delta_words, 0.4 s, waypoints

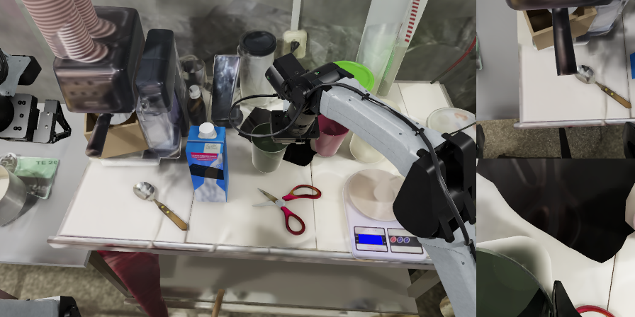R 93 608 527, -11 94 34, 99 10 5, 5. L -357 404 387, 4 87 49, 100 0 -10, 98. Camera 721, -3 79 61, 100 4 0

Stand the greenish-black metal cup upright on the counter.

R left 2 down 13 tipnear 2 tipright 1 close 5 L right 0
